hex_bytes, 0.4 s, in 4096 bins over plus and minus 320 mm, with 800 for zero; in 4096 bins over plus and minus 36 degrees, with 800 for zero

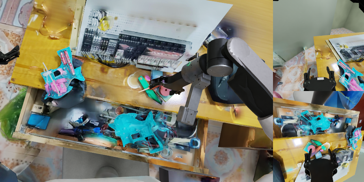R 178 749 189, -33 94 -6, -93 -31 20, 70. L -326 726 306, 21 57 79, 96 1 -27, 70. Camera 966, 12 97 23, 99 -12 0

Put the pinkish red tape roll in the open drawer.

7DF7C781DA147D3449000800800800800800800000
